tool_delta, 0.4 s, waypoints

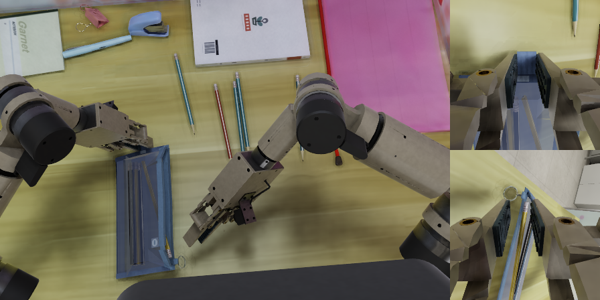R -45 802 143, -54 69 -48, -63 -71 -32, 19. L -155 854 322, 39 91 13, 91 -40 8, 17. Camera 901, 0 94 34, 100 0 0

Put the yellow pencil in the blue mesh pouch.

R500496507516490450506 L524498506500500500483
